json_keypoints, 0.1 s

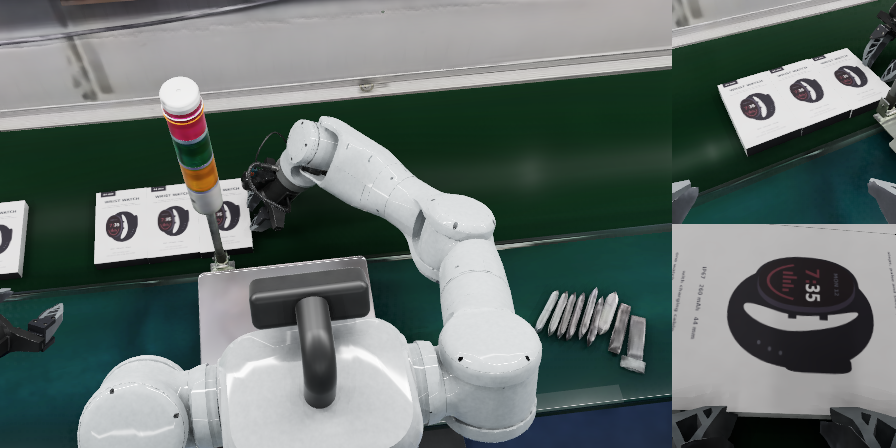R 520 75 21, 5 55 -83, 100 2 7, 42. L 254 401 258, 74 -33 -59, -41 -91 -1, 79. Camera -307 17 1288, 53 -7 -85, -12 -99 0
{"right": {"points": [514.3, 9.1, 120.6, 488.8, 74.7, 18.6, 550.7, 75.8, 22.7]}, "left": {"points": [164.5, 439.7, 328.0, 233.5, 355.5, 257.5, 273.6, 445.7, 258.1]}}

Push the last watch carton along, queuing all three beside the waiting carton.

{"right": {"points": [514.9, 19.7, 119.5, 489.9, 86.9, 18.4, 552.3, 87.5, 22.7]}, "left": {"points": [164.5, 439.7, 328.0, 233.5, 355.5, 257.5, 273.6, 445.8, 258.1]}}
